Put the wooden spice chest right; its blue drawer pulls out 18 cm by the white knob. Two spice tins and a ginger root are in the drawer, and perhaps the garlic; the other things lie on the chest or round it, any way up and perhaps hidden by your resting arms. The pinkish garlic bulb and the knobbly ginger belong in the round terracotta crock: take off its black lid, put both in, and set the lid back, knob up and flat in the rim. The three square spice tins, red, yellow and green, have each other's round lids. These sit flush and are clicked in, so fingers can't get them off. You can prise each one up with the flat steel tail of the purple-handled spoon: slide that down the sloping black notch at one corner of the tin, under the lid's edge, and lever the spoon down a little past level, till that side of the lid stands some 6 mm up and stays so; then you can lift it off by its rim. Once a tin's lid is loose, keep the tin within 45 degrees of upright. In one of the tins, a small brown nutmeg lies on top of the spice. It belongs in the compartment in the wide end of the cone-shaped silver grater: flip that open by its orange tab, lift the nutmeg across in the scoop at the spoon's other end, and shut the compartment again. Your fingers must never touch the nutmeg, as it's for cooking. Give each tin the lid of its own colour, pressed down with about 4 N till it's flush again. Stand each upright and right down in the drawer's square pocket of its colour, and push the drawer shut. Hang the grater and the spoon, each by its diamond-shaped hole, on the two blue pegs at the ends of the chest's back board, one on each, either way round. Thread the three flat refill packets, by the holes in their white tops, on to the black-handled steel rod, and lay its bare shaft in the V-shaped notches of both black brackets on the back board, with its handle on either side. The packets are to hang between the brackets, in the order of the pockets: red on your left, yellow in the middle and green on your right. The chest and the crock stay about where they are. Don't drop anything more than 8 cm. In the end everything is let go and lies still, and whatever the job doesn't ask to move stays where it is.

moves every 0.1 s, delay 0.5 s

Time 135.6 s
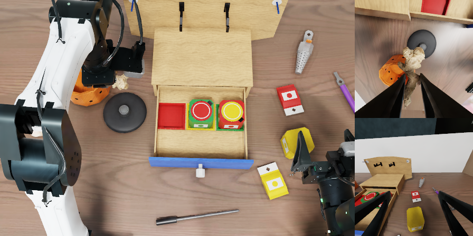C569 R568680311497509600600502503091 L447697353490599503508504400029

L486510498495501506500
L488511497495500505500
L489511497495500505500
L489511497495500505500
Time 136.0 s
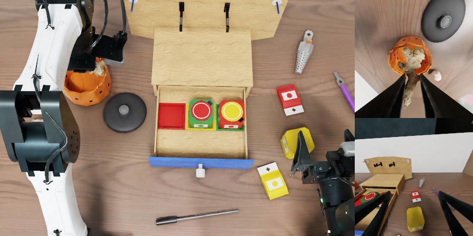C569 R568680311497509600600502503091 L437697361478597507504508400029

L490510497496500504500
L493505499498500502500
L497501499
hold
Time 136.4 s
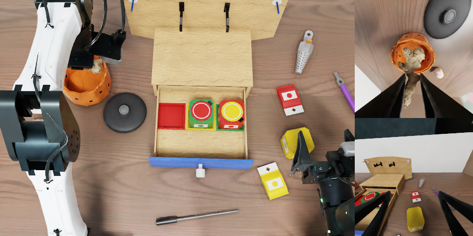C569 R568680311497509600600502503091 L436697361475597506503507400029

hold
hold
L501513497499498499500
L501526495498496499500
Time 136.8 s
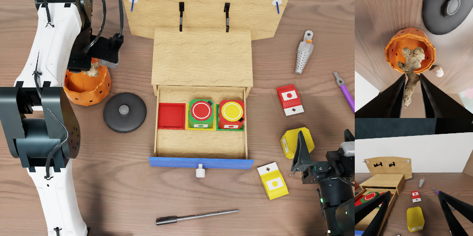C569 R568680311497509600600502503091 L433699361472596503503504400029

L501537493497497499500
L501542491496497499500
L508538492497499499500
L513531493497500499500
L514521493
L508518494
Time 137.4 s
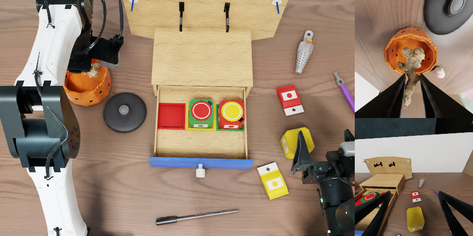C569 R568680311497509600600502503091 L433703361472596503504505400029

L505518494498498499500
L503517493498498499500
L502517492498498497500
L502515493499498495500
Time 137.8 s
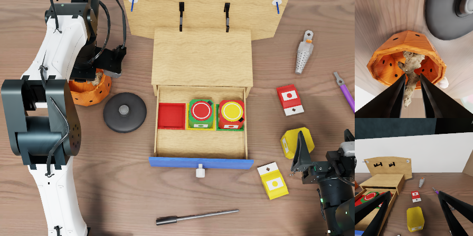C569 R568680311497509600600502503091 L433712360472596502504503400029

L503515493499498491500
L502515492499498487500
L502513493499499483500
L504510494499500482500
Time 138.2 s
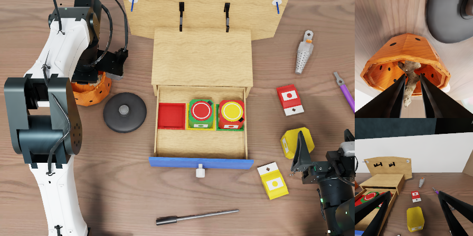C569 R568680311497509600600502503091 L434715360472596502504503400029

L506508496500501481500
L508508496501502481500
L510507496500502485500
L511506495499502489500
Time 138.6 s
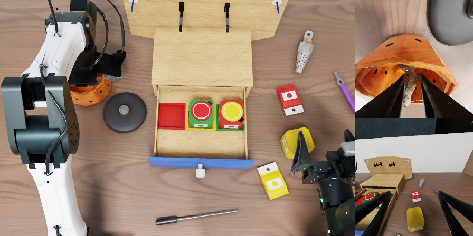C569 R568680311497509600600502503091 L432719360479598502507503400029

L511505495499502493500
L509505495499501494500
L508505495499501495500
L507505495499500496500
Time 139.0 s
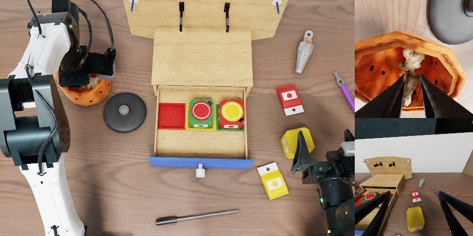C569 R568680311497509600600502503091 L431720360492600503508503400029

L506504496499500497500
L504501498
L503500498
L503500499
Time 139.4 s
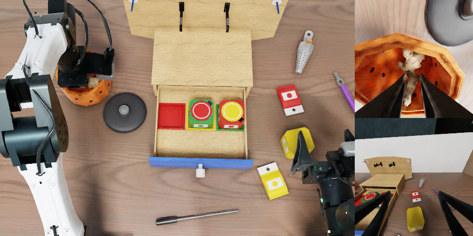C569 R568680311497509600600502503091 L432720360497600503506503400029

L503500499
L503499500
L502499500
hold
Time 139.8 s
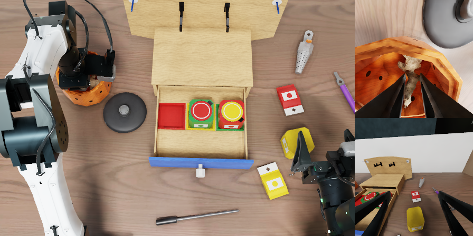C569 R568680311497509600600502503091 L433721359498600502506502400029

hold
hold
L500499500500500500514
L500499500500500500514
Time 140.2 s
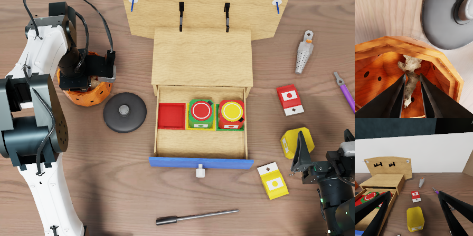C569 R568680311497509600600502503091 L433721359499600502506502400029

L499499501500500500509
L498499501
L498499501
L498499501
L498499501
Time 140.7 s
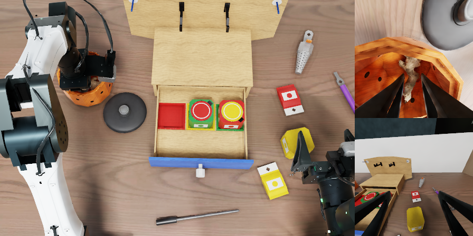C569 R568680311497509600600502503091 L434721359501600502506502400042

L498499501
L498499501
L498499501
L498499501
L498499501
L498499501
L498499501
L498499501
L499499501
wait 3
L500496504502500500500
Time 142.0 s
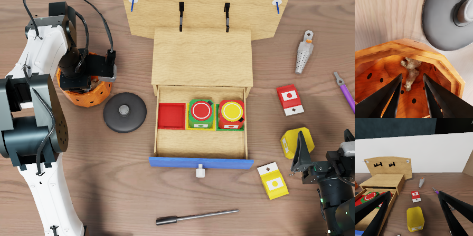C569 R568680311497509600600502503091 L433721359500600502506502400042

L501492507
L501486506
L501481505
L501479502
L501475502
L501468503503500500500
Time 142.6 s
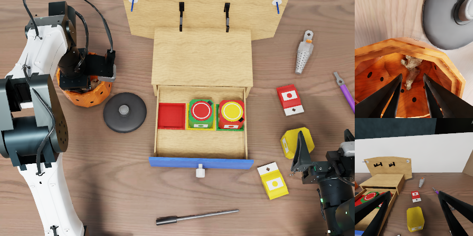C569 R568680311497509600600502503091 L433720359499600502506502400042

L501462504504499500500
L499462502505497500500
L498465499505494500500
L493473493504484500500
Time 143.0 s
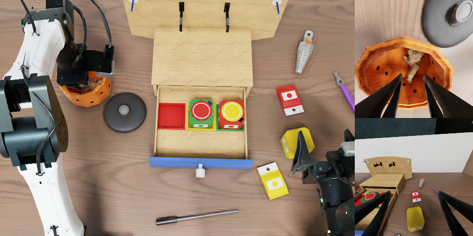C569 R568680311497509600600502503091 L433716359499600500506500400042

L487480489504474500500
L481487483503464500500
L476495475501457499500
L476499474500454499511
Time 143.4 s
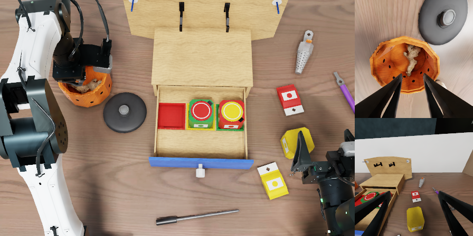C569 R568680311497509600600502503091 L433709358499600499507499400042

L477499473500452499511
L478497474501452499505
L478496474502451499500
L478496474502451499513
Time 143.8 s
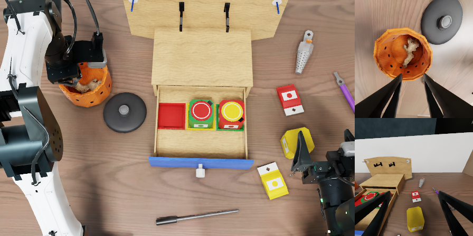C569 R568680311497509600600502503091 L428704354498600501534502406042

L478498474502451499513
L480502475501451499506
L481505476501451499500
L483510477501451499500
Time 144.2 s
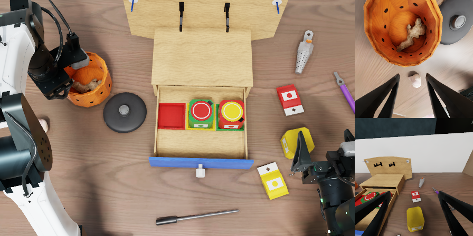C569 R568680311497509600600502503091 L420704346498600499572501431053

L483513477501451499500
L485516478501452499500
L486517479501453499500
L490514482501460499500
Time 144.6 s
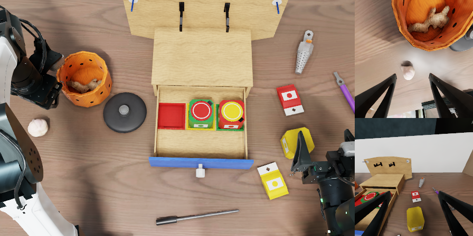C569 R568680311497509600600502503091 L413705339498600498596501471065

L492510484501467499500
L496504490501478499500
L498500493501486499500
L500499495501492500500
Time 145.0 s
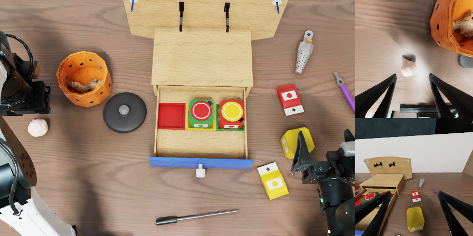C569 R568680311497509600600502503091 L407711333498600498599502516065

L500499495501495500500
L500499495501496500500
L501499495501497500500
L500499496
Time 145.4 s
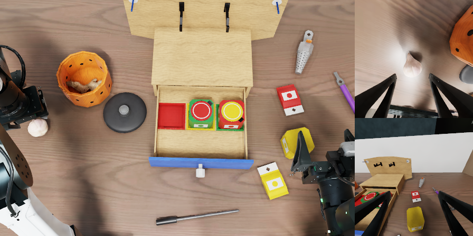C569 R568680311497509600600502503091 L405714330499600497592502540065

L500499498
hold
hold
hold
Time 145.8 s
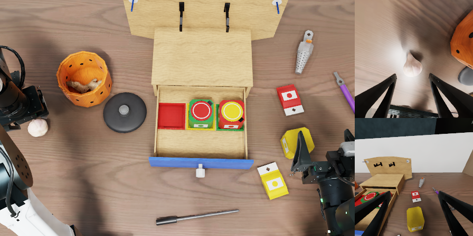C569 R568680311497509600600502503091 L406714330499600497591502542065

hold
hold
L501504498506500502500
L502510496510500504500
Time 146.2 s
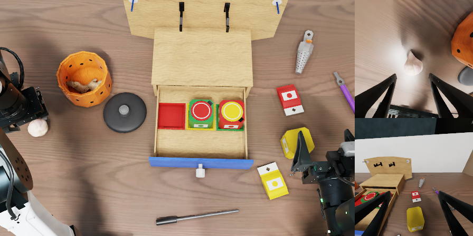C569 R568680311497509600600502503091 L405714329499600497590502544065

L505512494515501506500
L506513495519501508500
L506513494518502507500
L507514493516502506500
L506517495509502503500
L506520494503502500500
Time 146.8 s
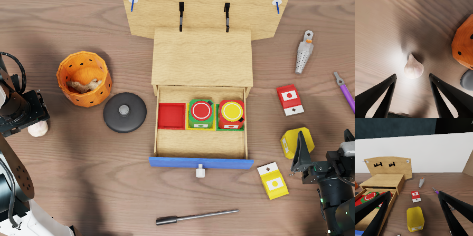C569 R568680311497509600600502503091 L405716329493599511590502544065

L504518499
L502518502
L502517501498502499500
L504516498497502498500
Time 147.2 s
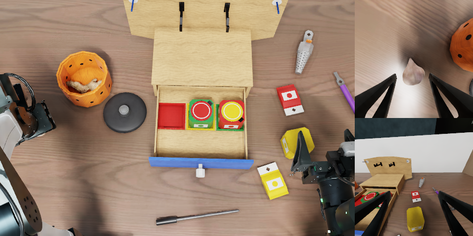C569 R568680311497509600600502503091 L406720329483593533589501545065

L504513497497502498500
L504512497497502498500
L504511498497502498500
L504512497496502498500
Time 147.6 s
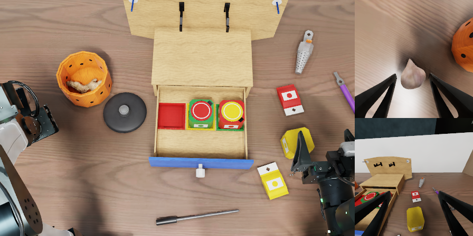C569 R568680311497509600600502503091 L405723330482591537589500545065

L503509498497502498500
L502505499
hold
hold
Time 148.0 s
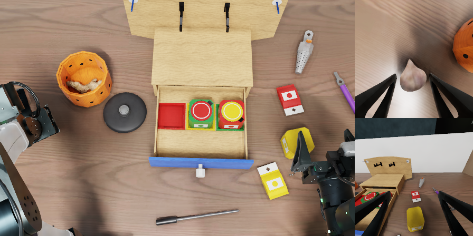C569 R568680311497509600600502503091 L405723330482591537589500545065

L500500500500500500494
L500500501500500500494
L500500501500500500488
L500499501500500500488
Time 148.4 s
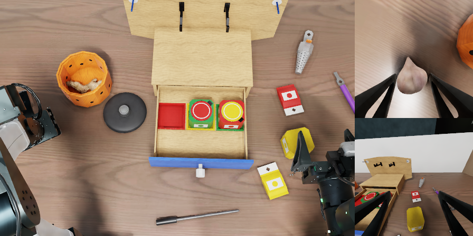C569 R568680311497509600600502503091 L406726329484592535590500543065

L500499501500500500488
L499499501500500500488
L499498502500500501488
L499498502500500501488
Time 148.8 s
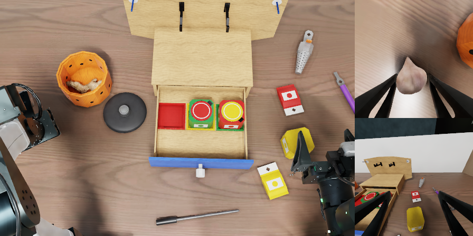C569 R568680311497509600600502503091 L406726329484593534590500543055

L499498501500500501488
L499498502500500501494
L499498502500500501494
L499498502501500501494
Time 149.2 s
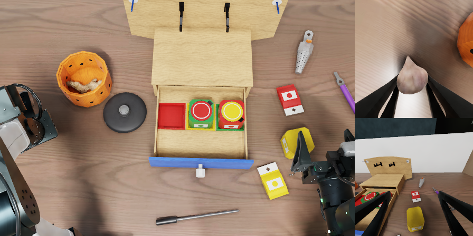C569 R568680311497509600600502503091 L406726329484593534590500543045

L499498502501500501504
L499499502
L499499501
L499499501
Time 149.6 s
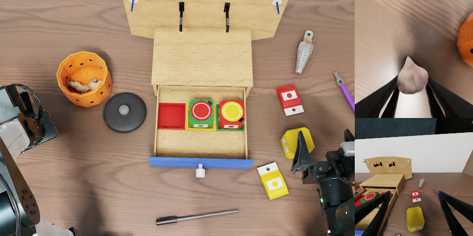C569 R568680311497509600600502503091 L406726328484593534590500543045

L499499501
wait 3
L498492505502499501500
L495485509503499502500
L498476510503500502500
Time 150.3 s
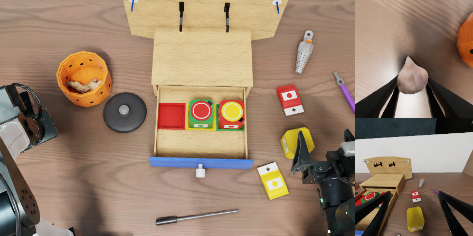C569 R568680311497509600600502503091 L406726329484593534590500543045

L501469509503501502500
L504461509503502502500
L505456511503503502500
L509451516500506501500
L514448520497510500500
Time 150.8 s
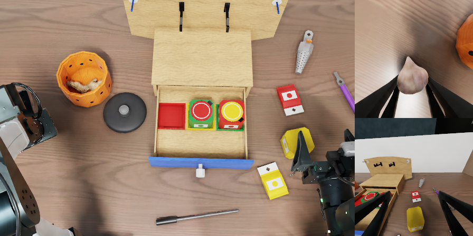C569 R568680311497509600600502503091 L406725329484593534590500543045

L518444527497513501500
L520443531498515501500
L525456538498515501500
L530471542496515500500
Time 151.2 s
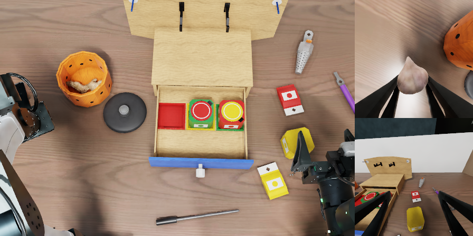C569 R568680311497509600600502503091 L408714330486594532591500540045

L536491545493515499500
L539500547493515499500
L536513545494513499500
L532523540493512499500
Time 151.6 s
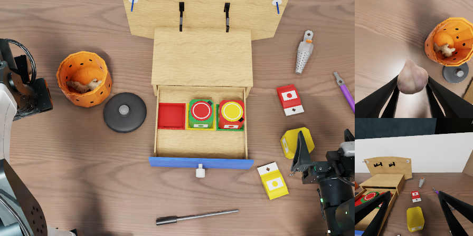C569 R568680311497509600600502503091 L414695339490595529596501527045

L521528527493509499500
L513529519494507499500
L507517509496504499500
L504507505498503499500
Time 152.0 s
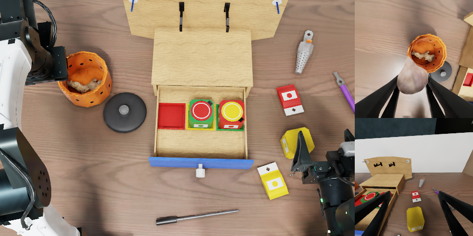C569 R568680311497509600600502503091 L425693353496597524599502512045

L505500502
L505499501
L505501500
L505501500
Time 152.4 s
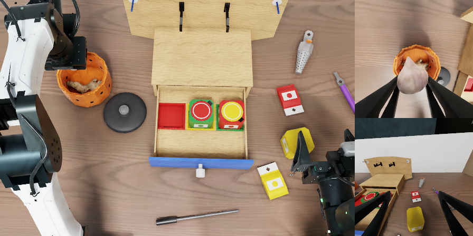C569 R568680311497509600600502503091 L431703363498599517600502502045

L505501501
L504502501
L503502500
hold
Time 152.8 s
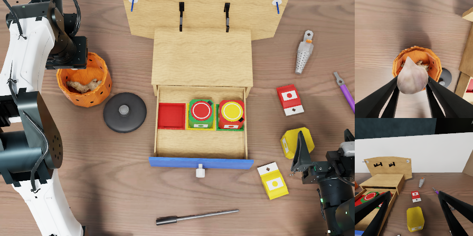C569 R568680311497509600600502503091 L431703363498599517600502501045

hold
hold
hold
L500512499500498500500
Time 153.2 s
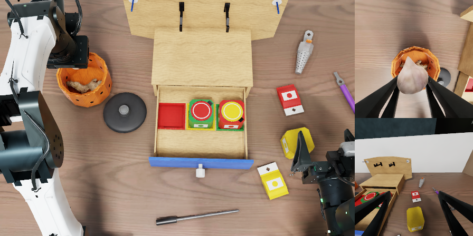C569 R568680311497509600600502503091 L432703363499599516600501500045

L500524498499497500500
L500535495498497500500
L500541489495497500500
L500533489495497500500
L500530490496497500500
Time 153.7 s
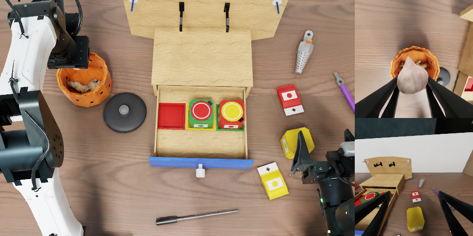C569 R568680311497509600600502503091 L433703364499599517600501500045

L500535488494497499500
L501538485493498499500
L500539483491498499500
L498540482490497499500
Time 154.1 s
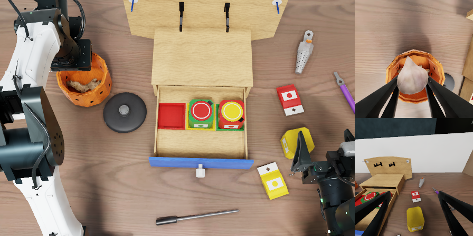C569 R568680311497509600600502503091 L433708366499598520600501500045

L497541481489497498500
L497544481489497498500
L498546480489497498500
L499547479488498498500
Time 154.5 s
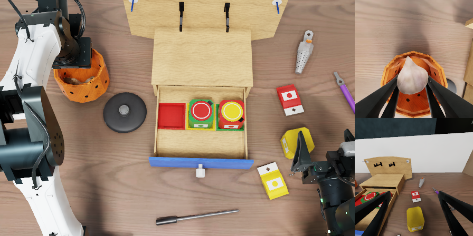C569 R568680311497509600600502503091 L432709369498597526600502501045

L500546475487498498500
L500543473486498498500
L498530480491497499500
L497511489496497499500
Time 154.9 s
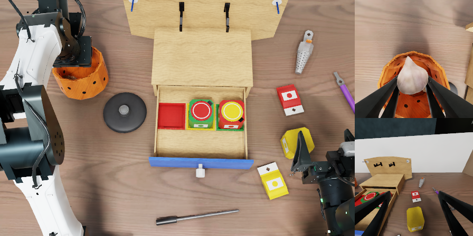C569 R568680311497509600600502503091 L432710371497596528600502501045

L496505492498497500500
L496505492498497500500
L497505492
L498505492
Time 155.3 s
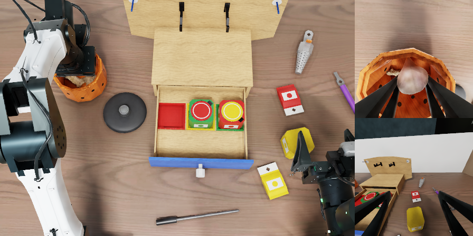C569 R568680311497509600600502503091 L432720367499598518600501501045

L499505492
L499504493
L499504494
L499504495
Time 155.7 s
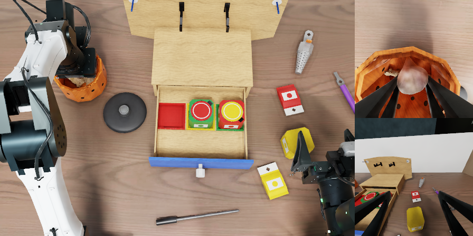C569 R568680311497509600600502503091 L432720367499598519600501502045

L499504495
L499504496
L499504496
L499503496
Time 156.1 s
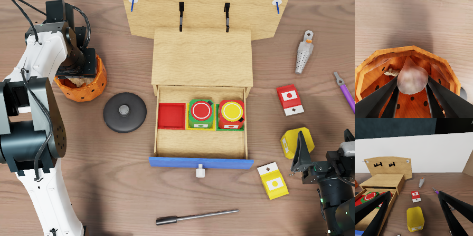C569 R568680311497509600600502503091 L432720366499598519600501503045

L499504496
L499504497
L499504497
L499503497
L499503497
L499503497
L499503497
L500503497
L500503497
L500503497499501500514
L499503497499501500508
L500502498
L502499505
L502497507
L502497507
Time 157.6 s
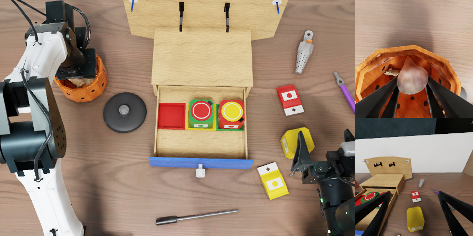C569 R568680311497509600600502503091 L432721366498598519600501503049

L502497507
L502497507
L502497506
L501497505
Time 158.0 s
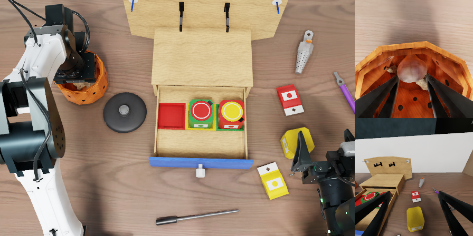C569 R568680311497509600600502503091 L431722363498599516600501504053

L500497505
L500497505
L500497505
L500497505
L500497504
L501497504
L501497504
